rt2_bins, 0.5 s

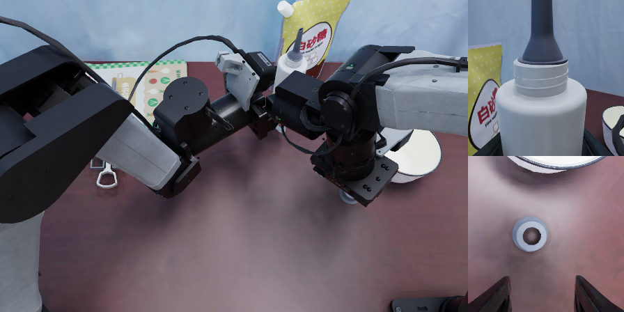R 199 -169 78, 3 -33 -94, -75 -63 20, 46. L 346 -69 159, 50 -86 10, -87 -50 2, 44. Camera -27 47 584, 49 -5 -87, -5 -100 3

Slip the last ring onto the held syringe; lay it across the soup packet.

0 122 131 120 117 98 146 132 128 128 128 128 128 128 174
